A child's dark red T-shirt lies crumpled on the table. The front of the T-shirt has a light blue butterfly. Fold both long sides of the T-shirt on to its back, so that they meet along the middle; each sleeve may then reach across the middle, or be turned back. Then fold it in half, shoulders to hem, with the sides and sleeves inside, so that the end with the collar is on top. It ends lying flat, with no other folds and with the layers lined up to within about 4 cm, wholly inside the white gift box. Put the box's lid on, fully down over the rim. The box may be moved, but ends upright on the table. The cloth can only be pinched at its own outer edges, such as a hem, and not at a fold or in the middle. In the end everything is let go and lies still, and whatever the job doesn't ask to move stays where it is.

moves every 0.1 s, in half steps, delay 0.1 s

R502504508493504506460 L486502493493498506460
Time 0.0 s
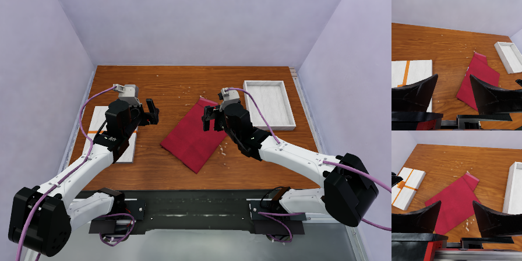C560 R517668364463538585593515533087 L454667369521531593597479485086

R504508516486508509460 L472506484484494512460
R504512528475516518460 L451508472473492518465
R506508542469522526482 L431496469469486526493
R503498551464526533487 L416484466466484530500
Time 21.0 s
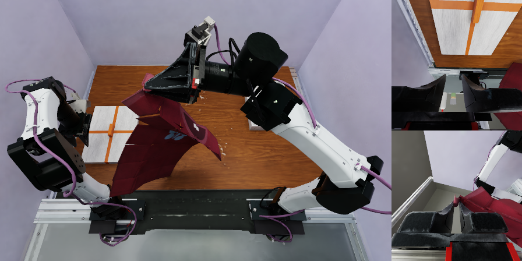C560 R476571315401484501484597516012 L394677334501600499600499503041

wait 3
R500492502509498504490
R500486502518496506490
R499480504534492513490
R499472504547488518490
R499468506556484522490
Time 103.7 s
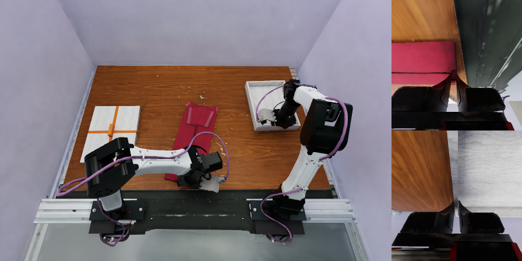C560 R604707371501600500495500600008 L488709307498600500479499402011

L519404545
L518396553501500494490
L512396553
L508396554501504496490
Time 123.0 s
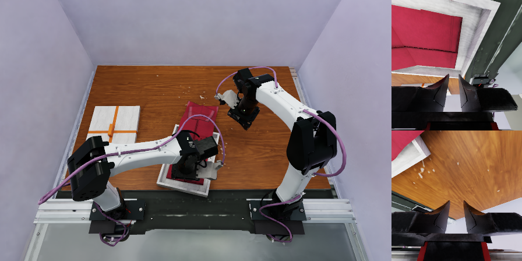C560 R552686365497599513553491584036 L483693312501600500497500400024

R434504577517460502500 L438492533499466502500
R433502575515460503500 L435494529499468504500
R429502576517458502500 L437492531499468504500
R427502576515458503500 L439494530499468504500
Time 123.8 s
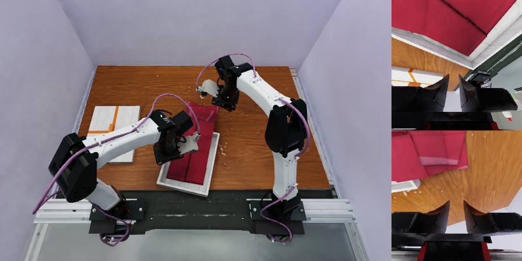C560 R537687387490597524525479595036 L467691323501600500532499405024

R427510564512458506500 L435494531499466504500
R426518560512456506500 L431494532499464504500
R433518548509460504500 L441494528501468504500
R445532527500470502500 L438490533501466504500
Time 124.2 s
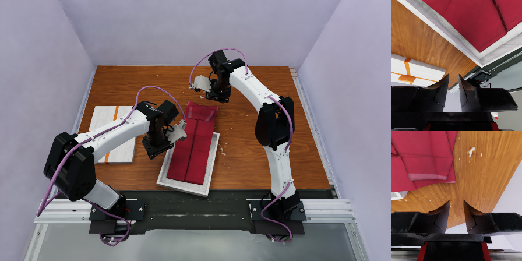C560 R528689400484594529508472596036 L456691329501600499552499415024

R456542514492480500500 L435488540500464502500
R464534502492486500500 L448488533501472504500
R473546490485490497500 L444486542503468503500
R480554476483492496500 L445486546501466504500
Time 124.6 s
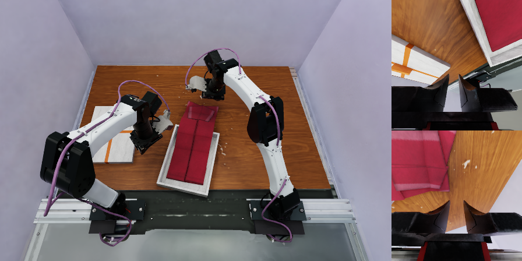C560 R525695405484595527503473596036 L447689334501600500567499426024

R479542478485492497500 L454490539501472504500
R481542478487492499500 L443494546499466504500
R479536480490492500500 L440496543497464505500
R478524483492492502500 L451496538497472505500
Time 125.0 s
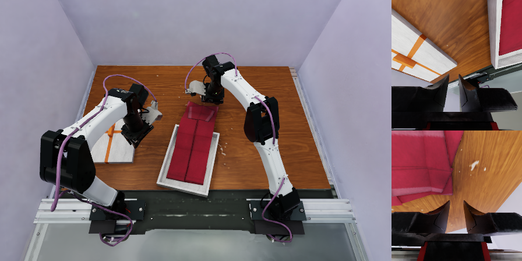C560 R525700404486596523502477597036 L440688339502600501577499437024

R478528485492492502500 L440496545497466505500
R478532485492492502500 L440494545497464505500
R478528485495494503500 L451496538497472505500
R478528485495494503500 L440496541497466505500
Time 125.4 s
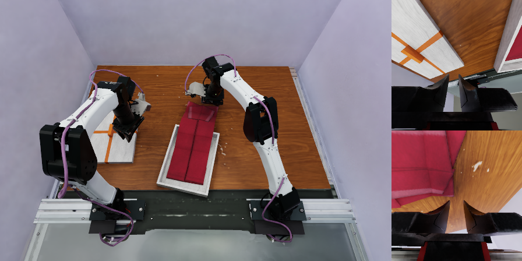C560 R525703404487597521501479598036 L431687346502600501588499452024

R476528487497494505500 L440496541497464503500
R478526487497494505500 L451496536497470503500
R476528487497494505500 L442498542497464503500
R476526487497494505500 L442498540495462503500
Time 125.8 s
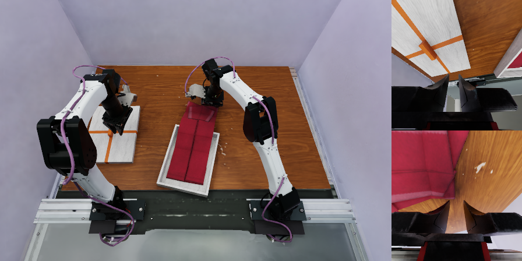C560 R526706403487597520501480598036 L422686352501600502596499471024

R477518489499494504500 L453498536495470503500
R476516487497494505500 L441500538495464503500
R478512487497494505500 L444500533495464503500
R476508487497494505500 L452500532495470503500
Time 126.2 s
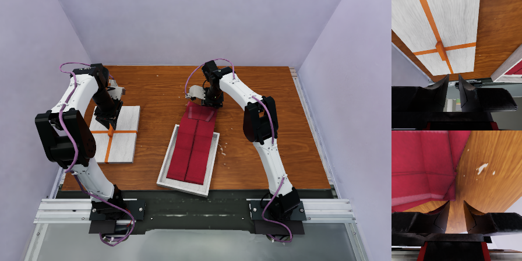C560 R525708403487597521501479598036 L414685359501600502599499488024

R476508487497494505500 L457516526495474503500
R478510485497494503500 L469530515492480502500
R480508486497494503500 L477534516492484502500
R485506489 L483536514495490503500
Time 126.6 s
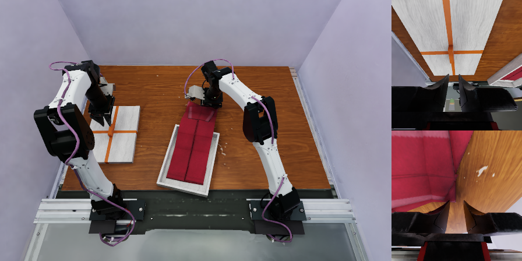C560 R524708403486597520500480598036 L409686361501600501600499499024

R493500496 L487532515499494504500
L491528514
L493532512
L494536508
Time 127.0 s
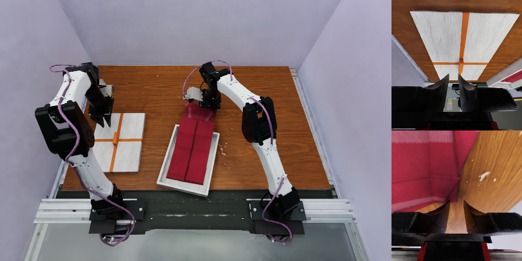C560 R522709402484597519499480598036 L408689362501600500600499503024

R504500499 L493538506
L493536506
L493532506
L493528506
